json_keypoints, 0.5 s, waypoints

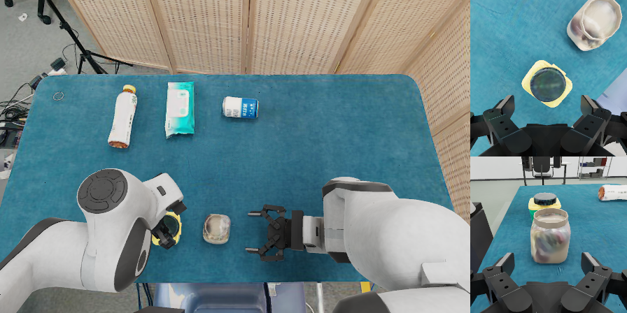R 327 -28 74, 1 93 -37, 100 -1 0, 85. L 319 201 156, 0 0 -100, -74 -67 0, 85. Camera 234 5 876, 36 3 -93, 8 -100 0
{"right": {"points": [326.4, -139.0, 118.2, 274.7, -27.2, 73.8, 379.5, -27.9, 73.6]}, "left": {"points": [319.4, 200.8, 276.0, 280.6, 165.9, 155.9, 358.1, 236.4, 156.1]}}

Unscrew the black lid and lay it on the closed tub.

{"right": {"points": [326.7, -138.2, 116.1, 274.5, -26.7, 71.4, 379.5, -27.1, 71.2]}, "left": {"points": [318.7, 201.3, 274.2, 279.9, 166.3, 154.1, 357.5, 236.9, 154.3]}}
